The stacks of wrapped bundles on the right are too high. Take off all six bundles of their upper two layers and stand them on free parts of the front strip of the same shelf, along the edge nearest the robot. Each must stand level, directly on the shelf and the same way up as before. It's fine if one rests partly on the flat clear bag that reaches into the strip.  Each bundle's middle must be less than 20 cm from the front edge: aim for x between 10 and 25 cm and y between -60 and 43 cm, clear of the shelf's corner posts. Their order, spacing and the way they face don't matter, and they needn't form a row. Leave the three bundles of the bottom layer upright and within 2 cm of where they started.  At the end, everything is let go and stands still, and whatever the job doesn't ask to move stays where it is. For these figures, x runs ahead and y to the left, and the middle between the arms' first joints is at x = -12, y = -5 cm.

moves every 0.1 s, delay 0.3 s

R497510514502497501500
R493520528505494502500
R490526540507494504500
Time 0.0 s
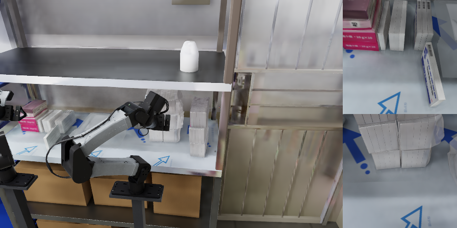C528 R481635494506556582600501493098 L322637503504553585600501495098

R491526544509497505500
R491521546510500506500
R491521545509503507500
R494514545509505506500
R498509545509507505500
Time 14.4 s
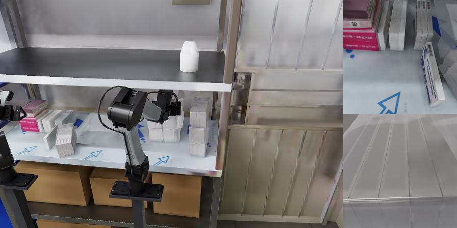C528 R493641549506528596600500494096 L322637503504553585600501495098

R497501493500502502460
R496501487500502502460
R496498481501502502460
R497494478502502501460
R497493476
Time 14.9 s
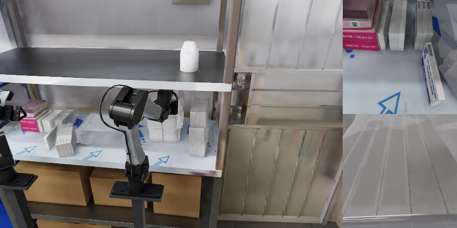C528 R493640549507528596600500493065 L322637503504553585600501495098

R498493474
R498498481
R497501490
R497507495
R497509496
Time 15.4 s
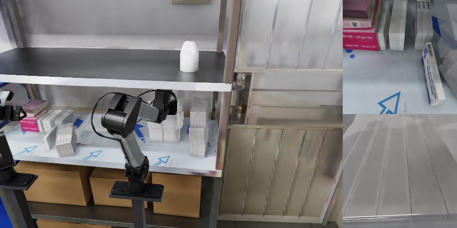C528 R493635541509525596600499491065 L322637503504553585600501495098

R497509496
R497509496
R498506497
R499501498
hold
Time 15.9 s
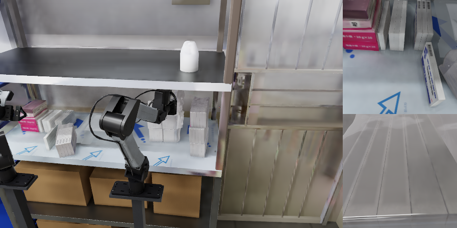C528 R492636540508526596600500491065 L322637503504553585600501495098

hold
hold
hold
hold
hold
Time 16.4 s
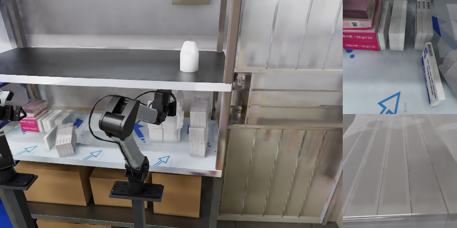C528 R492636539508526596600501492065 L322637503504553585600501495098

hold
R479499495501499500490
R458499490
R436498486
R430499484500503500490
R433495486500508500490
R439490489501513500490
R445497486500516500490
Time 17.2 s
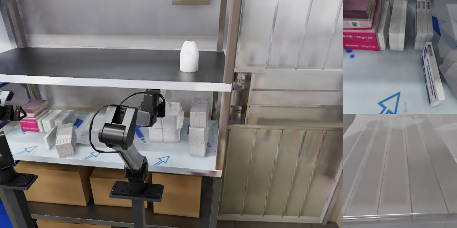C528 R469636535498525597600501502065 L322637503504553585600501495098

R449502483500518500490
R452509480500519500490
R452512479501519500490
R454517475503519501490
R454520473505517502490
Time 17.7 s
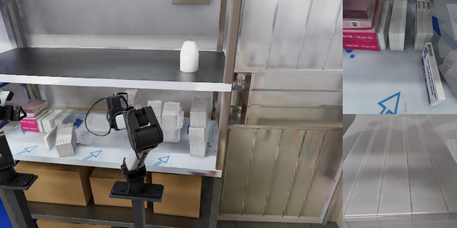C528 R435641526496531595600500505065 L322637503504553585600501495098

R455523471507515503490
R454525471509513504490
R454529471510510505490
R454533471511508506490
R464534475511507507490
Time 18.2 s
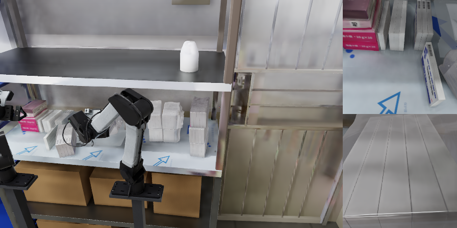C528 R408661511503537593600493500065 L322637503504553585600501495098

R472534478512507508490
R486524488512507507490
R493516495512506507490
R497507499509504505490
R498504499506502501490
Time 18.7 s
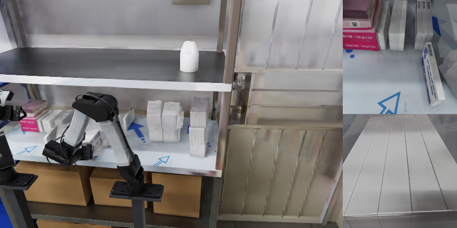C528 R396678501505535594600495496064 L322637503504553585600501495098

R499502499504501499490
R499502499504500498490
R499503499503500497490
R500503498503500496490
R501502498503500496490
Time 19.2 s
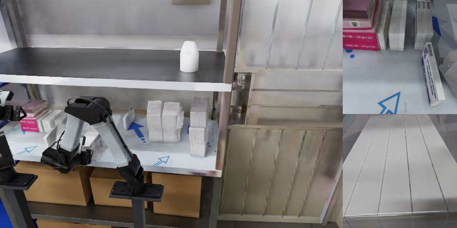C528 R395679501506531595600503493064 L322637503504553585600501495098

R500501499502500498490
hold
hold
hold
hold
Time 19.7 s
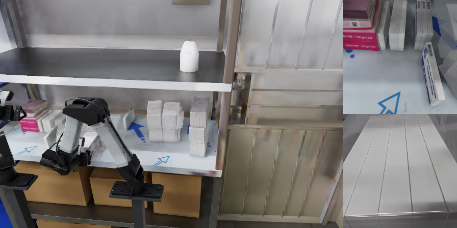C528 R395680500506529596600501493064 L322637503504553585600501495098

R499498500501500500533
R498496501501500501533
R494488495501500503526
R491480489500500505500
R490473482500500508500
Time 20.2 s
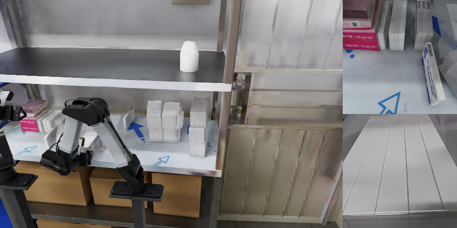C528 R395680500506528596600501493095 L322637503504553585600501495098

R490467478500500512500
R500458484499502514500
R510452491497503514500
R528455508491504513500
R541462519486503511500
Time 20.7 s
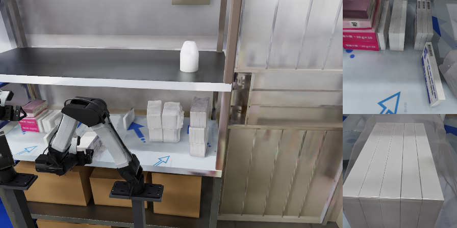C528 R395673493507529595600492495096 L322637503504553585600501495098

R562479530481502503500
R571495533478499495500
R574509531477495490500
R572516527477490490500
R569520523479487490500
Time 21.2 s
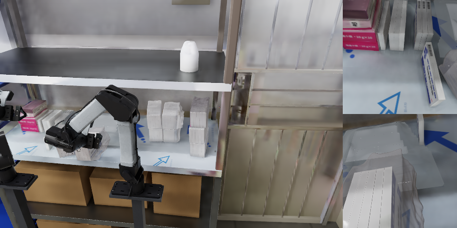C528 R414654503509541591598513484096 L322637503504553585600501495098

R565521519480483491500
R560522515483480492500
R555522512487478494500
R548519511491475496500
R544515512493474498500
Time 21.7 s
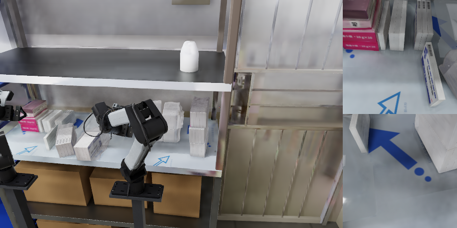C528 R453657519517558580597505476096 L322637503504553585600501495098

R534510515497470499500
R525507519501468499500
R503502515503470500500
R488494510505475500500
R482486508507482500500
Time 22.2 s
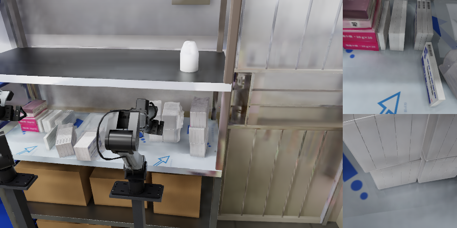C528 R479663524511564576599501485096 L322637503504553585600501495098

R488485507507488500500
R492486506506491500500
R493486506506493500500
R495488505505495500500
R496491503503497501500
